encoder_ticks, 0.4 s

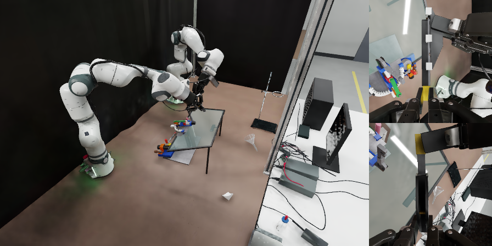R joints 50 -5 -9 -123 26 158 -128, 508 -84 418, 39 56 -73, 41 60 69, 16. L joints -36 6 -5 -103 -49 120 -7, 417 -14 433, -21 -70 -68, -13 -67 73, 11. Camera 954 -1103 1122, -39 70 -60, 88 48 0
2613,1990,1947,645,2344,3850,593,16,1634,2117,1991,881,1489,3415,1973,11

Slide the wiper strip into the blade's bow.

2613,1990,1947,645,2344,3851,594,0,1630,2139,1993,916,1514,3409,1946,0
